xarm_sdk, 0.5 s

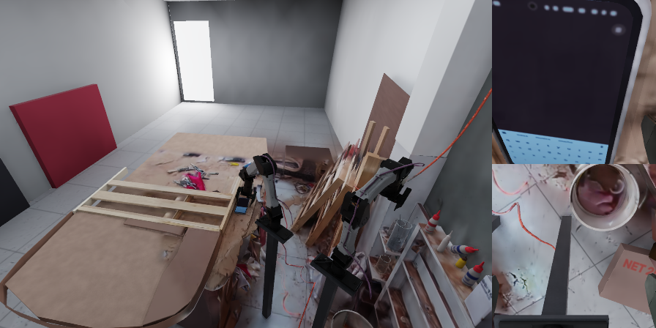R 275 -242 350, 48 0 -88, 0 -100 0, 87. L 33 512 20, -11 12 -99, 58 -80 -16, 87. Camera -801 -405 1064, 59 63 -50, 73 -68 0
right.set_servo_cartesian([275.0, -241.6, 350.0, -179.8, -28.9, 0.1])
right.set_gripper_position(850)
left.set_servo_cartesian([33.3, 512.3, 20.0, -170.7, 0.9, 36.2])
left.set_gripper_position(850)

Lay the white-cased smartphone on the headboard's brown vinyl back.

left.set_servo_cartesian([26.2, 525.2, 18.8, -173.2, 0.5, 36.2])
